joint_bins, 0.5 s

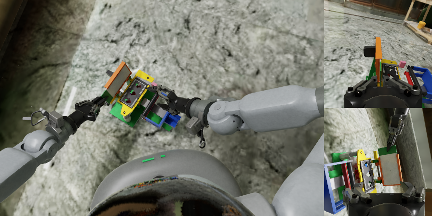R joints 11 38 -96 113 -9 -23 11, 402 -32 271, 52 62 -58, 51 32 80, 86. L joints 25 -29 57 -88 -69 -13 12, 453 143 214, 55 -68 -48, -66 -71 26, 11. Camera 115 -5 1261, 24 -5 -97, -20 -98 0

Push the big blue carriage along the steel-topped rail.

125 119 133 135 148 132 129 227 137 146 132 123 140 108 128 27
